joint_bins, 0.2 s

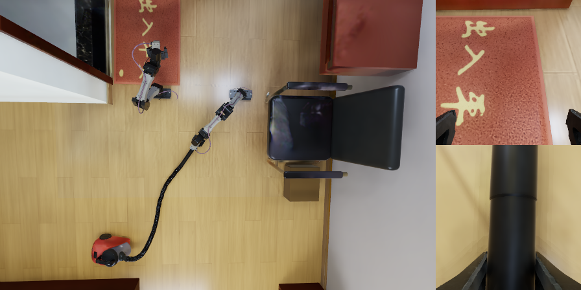R joints 137 140 105 -21 -6 -9, -444 40 19, -47 30 -83, 54 84 0, 34. L joints -22 51 59 -46 -19 -13, 272 296 306, 82 1 -57, 1 -100 -1, 90. Camera -316 -47 1911, -7 -6 -100, 1 -100 6

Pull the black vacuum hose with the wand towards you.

129 128 127 129 129 130 0 128 128 128 128 128 128 255
